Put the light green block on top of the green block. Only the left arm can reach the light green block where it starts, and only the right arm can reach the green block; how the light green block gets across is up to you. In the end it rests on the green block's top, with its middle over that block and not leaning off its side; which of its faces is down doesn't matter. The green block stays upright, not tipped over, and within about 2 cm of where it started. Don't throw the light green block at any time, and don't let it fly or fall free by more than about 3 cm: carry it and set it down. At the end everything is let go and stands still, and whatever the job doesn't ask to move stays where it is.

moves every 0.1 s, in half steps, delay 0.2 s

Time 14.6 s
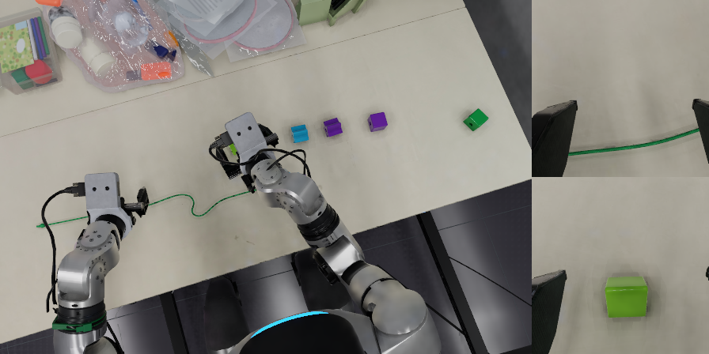C577 R487699318461561569587500549075e532682260 L436698292495573569600499507062e437666221

hold
hold
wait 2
R498520501
R495536503500498500500
R495544503
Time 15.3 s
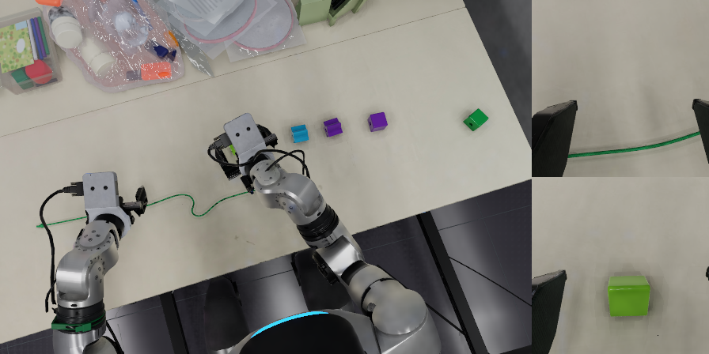C577 R487699318462561569587500549075e532682260 L436697292495572569600499508062e437666221

R501540504500498500489
R501534502500500500489
R501530502500500500493
R501526502
R501524502
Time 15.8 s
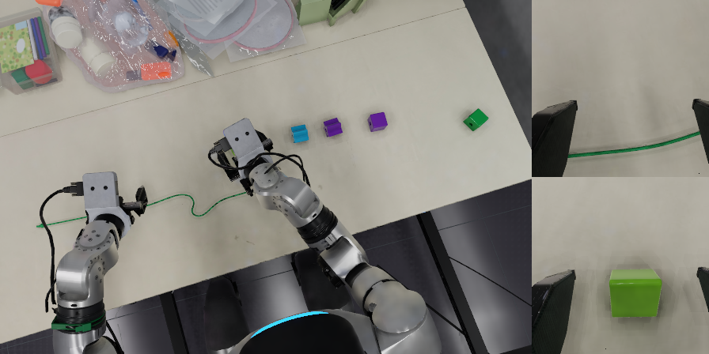C577 R486706318460561569587500550065e533683259 L436697292495572569600499508062e437666221

R503522503
R503520503
R506518502500500500492
R506516502500500500492
R506512502500500500460
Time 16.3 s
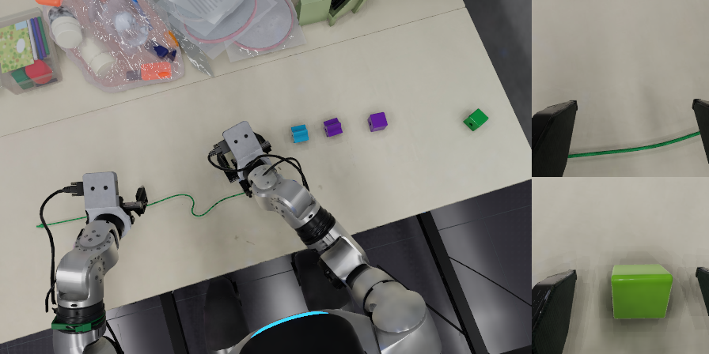C577 R485710318460561568586500551061e534684258 L436697292495572569600499507062e437666221

R504508501501502498460
R504508501499502498460
R506506502498502499472
R504508499498500499472
R504506499498500499472
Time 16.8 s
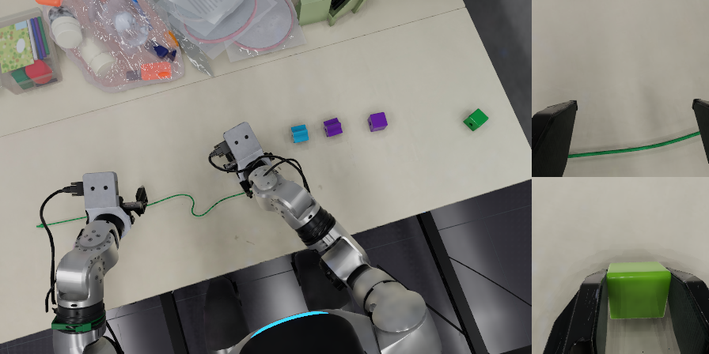C577 R485710318460560569586500551029e534684258 L436697292495572569600499507062e437666221

R504506499
R504506499
R502506499
R502506499
R502506499
R502506499
R502504499
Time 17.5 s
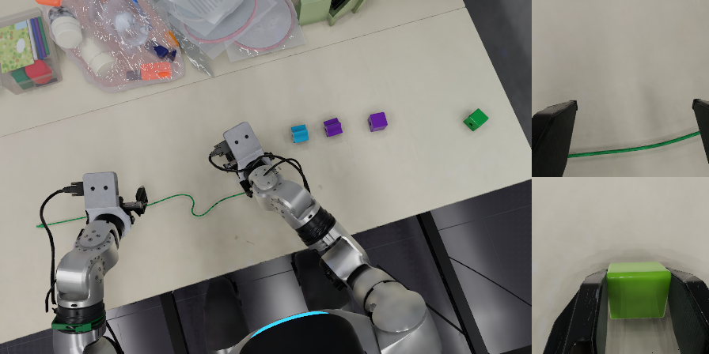C577 R485710319459560569586500551029e534684258 L436697292495572569600499507062e437666221

R503504497
R503504497
R502504499
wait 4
R502494499
R502486499
R506458500500506500490
R509430505501512502490
R520412510505514506490
R525402514508514509490
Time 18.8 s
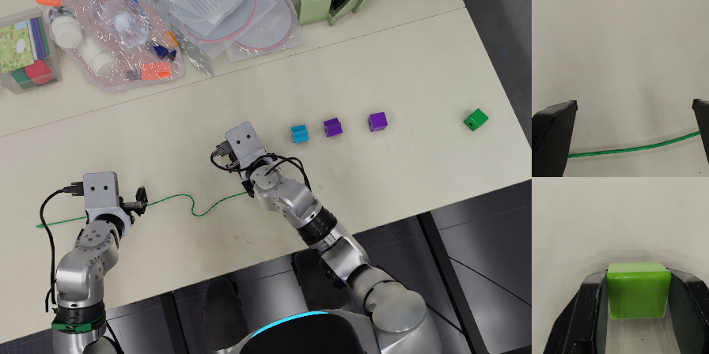C577 R489709318465565568588497548029e534684258 L436697292495572569600499507062e437666221

R545424516508514509490
R556440515506514508490
R566458518508514509490
R570470517506514506490
R570474517508514507490
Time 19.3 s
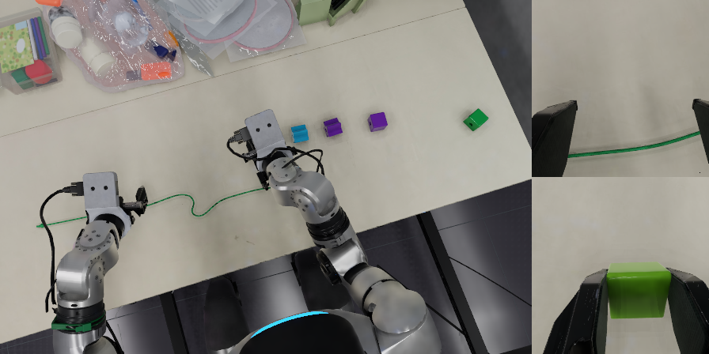C577 R500698320472564572593498538029e535683259 L436697292495572569600499507062e437666221

R566472518508514509490
R568474519508514509490
R569476519508514509490
R570476517510514509490
R568476517510514509490
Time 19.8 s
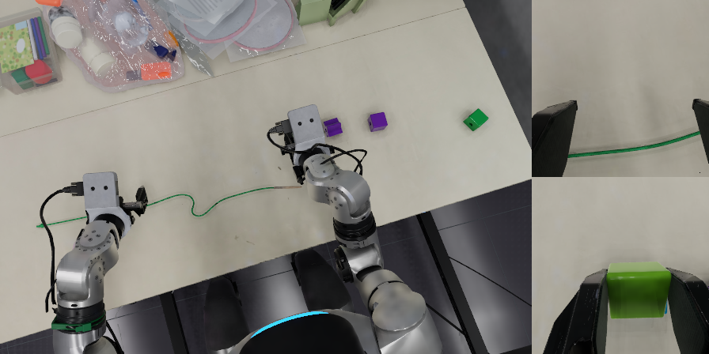C577 R519698322482565574597497526029e543685259 L436697292495572569600499507062e437666221

R568474517510514507490e552496501
R570476517508514507490e556494501
R568476517510514509490
R566480516509514511490
R573478516510514509490
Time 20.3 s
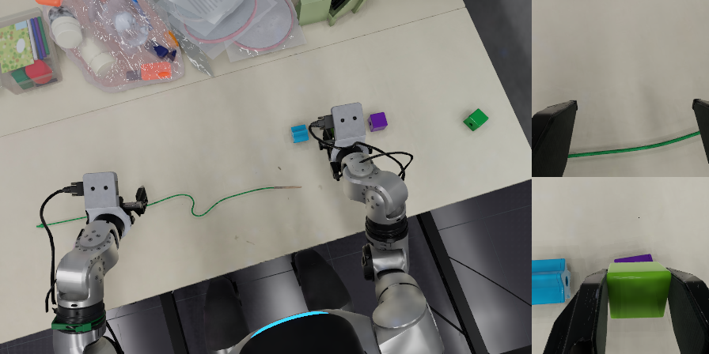C577 R537698323491564576599497515029e554685257 L436697292495572569600499507062e437666221

R572476518510516507490
R574478517510516507490
R575480515510516507490
R579478516511516505490
R577478515510516507490e550478488
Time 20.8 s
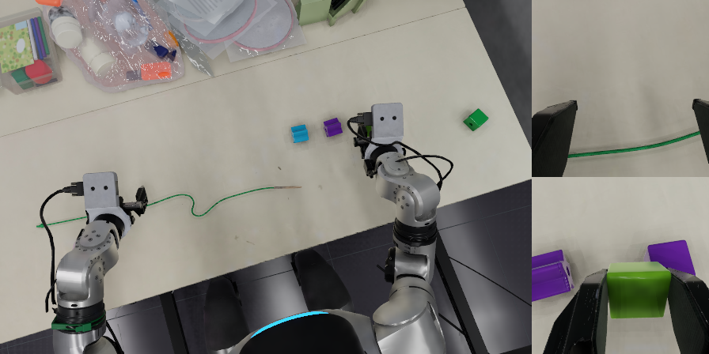C577 R555699323499564576600497504029e563683254 L436697292495572569600499507062e437666221

R579478514511516505490e548476486
R578478513510516507490
R577476515512518508490
R583474515513518506490
R586476514511518504490
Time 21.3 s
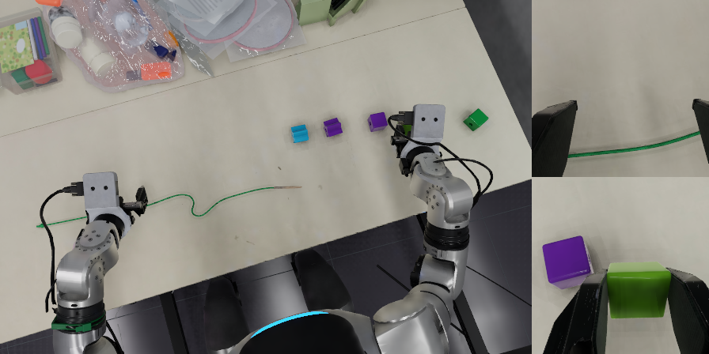C577 R572699323507565576600498493029e573679251 L436697292495572569600499507062e437666221

R590476513512518502490
R586476512513518500490
R578474513513516500490
R565472514513514500490
R544474513513510500490
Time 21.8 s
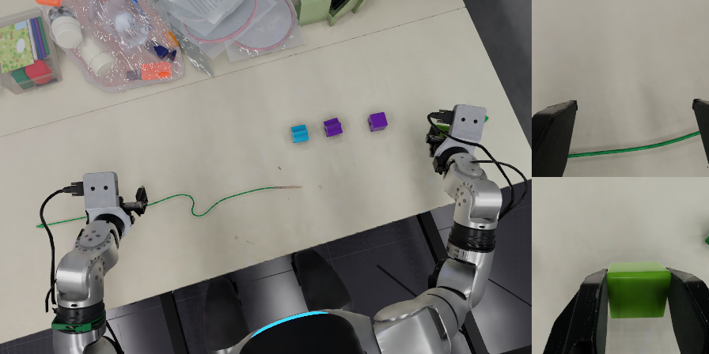C577 R589700322514565574598500482029e578676249 L436697292495572569600499507062e437666221

R536474513511508497490
R534474512511508497490
R538472514511508497490
R533472514513506498490
R531472514513506498490
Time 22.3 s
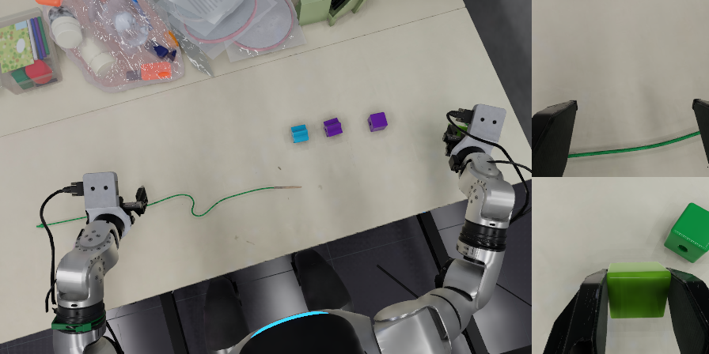C577 R595701322517566574597500477029e580674248 L436697292495572569600499507062e437666221

R528472513511506497490
R529472513511506497490
R529472513511506497490
R523470515513504498490
R515470513514504496490
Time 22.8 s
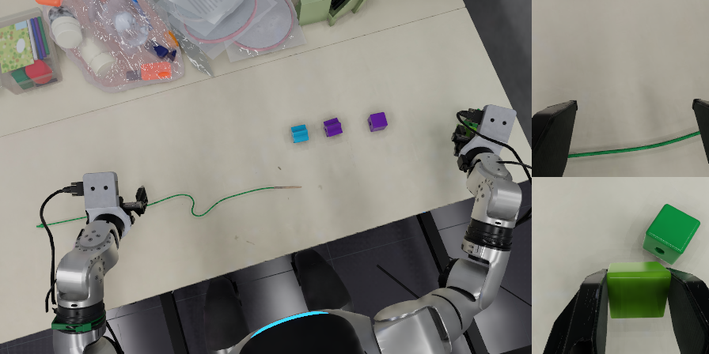C577 R599701322519566573597500474029e581672248 L436697292495572569600499507062e437666221

R512470514512502495490
R510468516512502495490
R508472515511502497490
R508472515511502497490
R507476511509502497490
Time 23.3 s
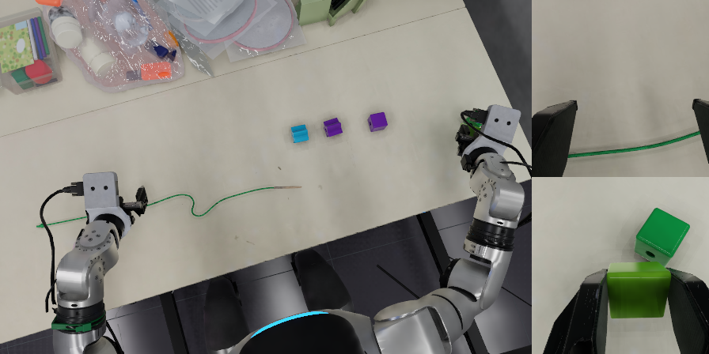C577 R600700322520565574596500474029e581672248 L436697292495572569600499507062e437666221

R504484507507500498490
R503490505
R501494502
hold
hold
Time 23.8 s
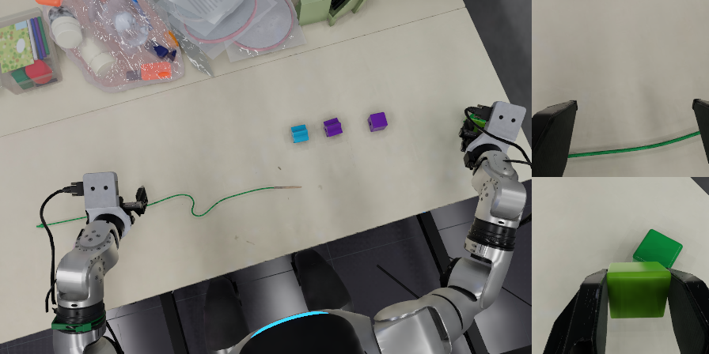C577 R601697324521561576596500473029e581671249 L436697292495572569600499507062e437666221

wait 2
R519504519
R540508540
R547526544
R539550529
R522550511494502498490
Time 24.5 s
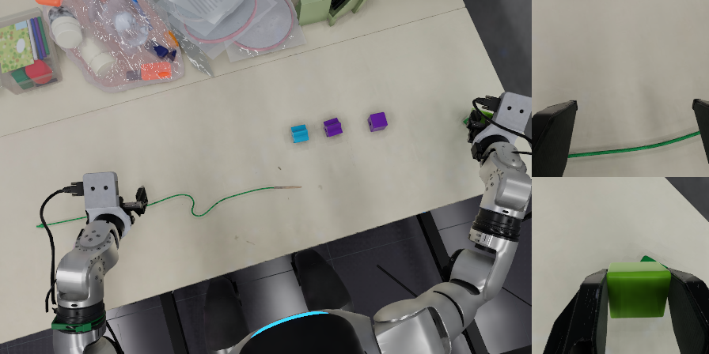C577 R606696330521559578596502473029e581669253 L436697292495572569600499507062e437666221

R512534502
R502520499
R496516501
R494514500498498501530
R494510500498498501530
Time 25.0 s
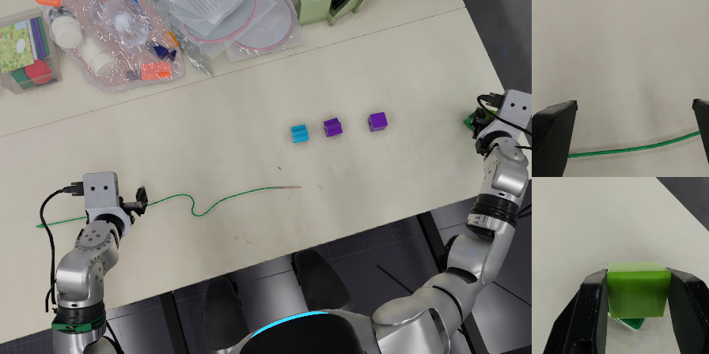C577 R610702331522560576596500472029e579667257 L436697292495572569600499507062e437666221

R494508500498498501525
R493506502498498499506
R495506503
R496506501
R498504499
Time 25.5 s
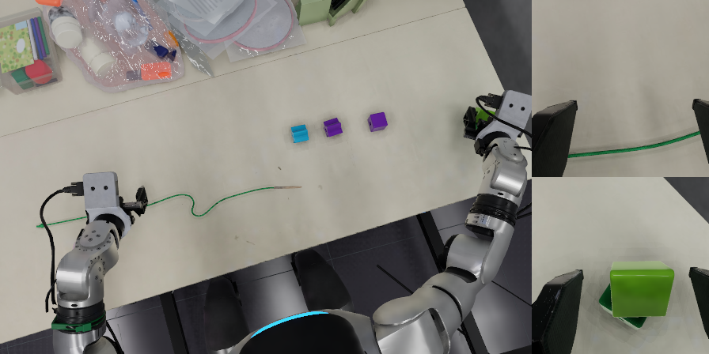C577 R609703331522561576596500472057e579667257 L436697292495572569600499507062e437666221

R495486488
R492470479
R486450471503500503506
R483434472505500504506
R485428468505500504506
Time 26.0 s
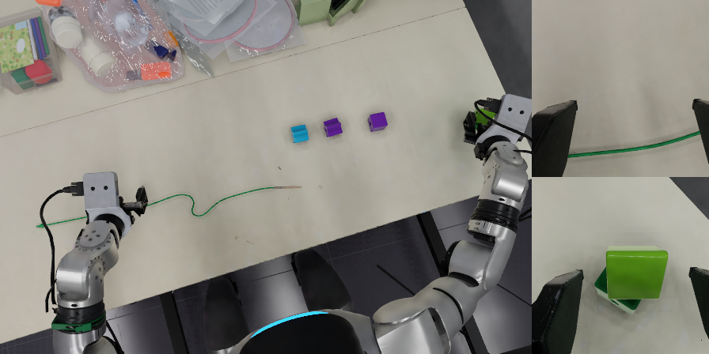C577 R609701327522563575596498473059e581668254 L436697292495572569600499507062e437666221

R485426468
R490450478
R495470490
R499486498
R501492498
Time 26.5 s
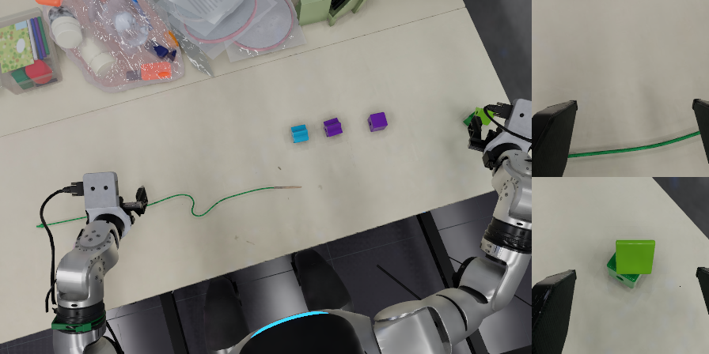C577 R606691322521562576596500473065e584667248 L436697292495572569600499507062e437666221

R501494498
R502494501
R502496501
hold
hold
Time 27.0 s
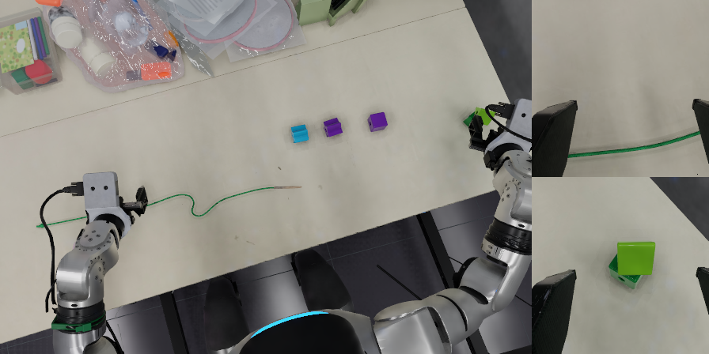C577 R606690322521561576596500473065e584667248 L436697292495572569600499507062e437666221

hold
hold
hold
hold
hold
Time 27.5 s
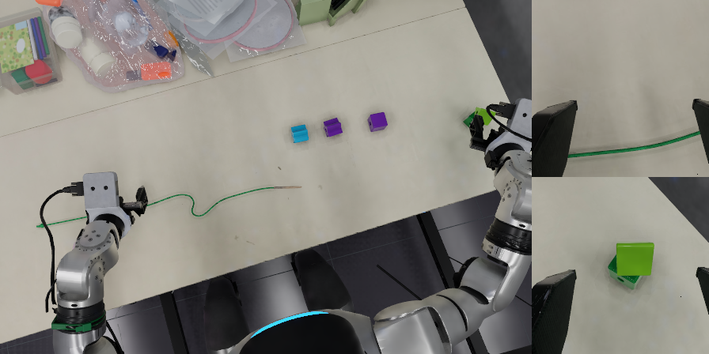C577 R606690322521561576596500473065e584667248 L436697292495572569600499507062e437666221

hold
hold
hold
hold
hold
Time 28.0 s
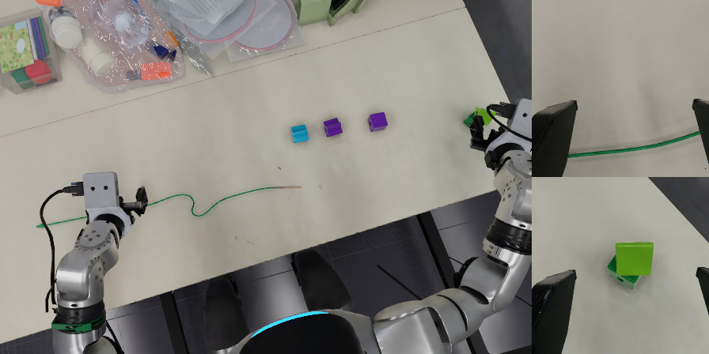C577 R606690322522561576596500472065e584667248 L436697292495572569600499507062e437666221

hold
hold
hold
hold
hold
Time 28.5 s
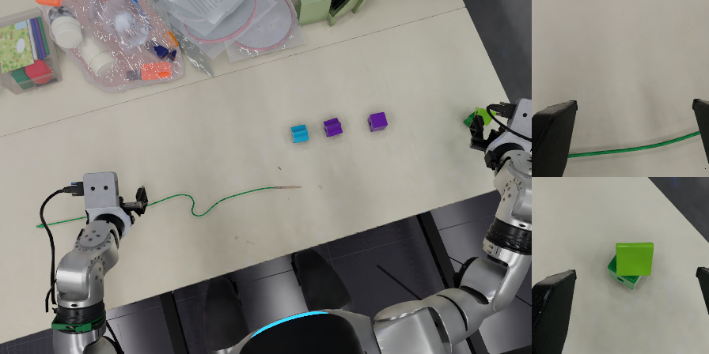C577 R606690322521561576596500473065e584667248 L436697292495572569600499507062e437666221

done
